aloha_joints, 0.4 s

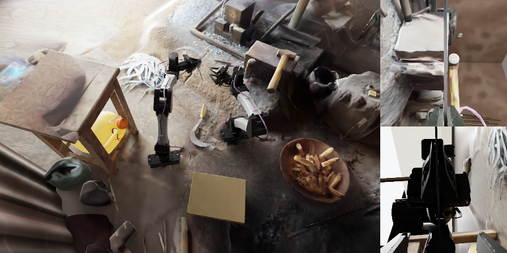R joints 3 46 37 5 -40 89, 301 -182 329, 84 54 -6, -7 0 -100, 46. L joints -18 120 99 19 59 -90, 420 -149 328, 3 -100 -1, 3 -1 100, 2. Camera -560 301 1280, 49 -19 -85, -37 -93 0
[-0.322, 2.099, 1.735, 0.338, 1.033, -1.576, 0.02, 0.060, 0.798, 0.642, 0.084, -0.702, 1.562, 0.51]

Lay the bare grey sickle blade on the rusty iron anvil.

[-0.324, 2.095, 1.734, 0.339, 1.032, -1.575, 0.00, 0.097, 0.770, 0.605, 0.152, -0.741, 1.569, 0.50]
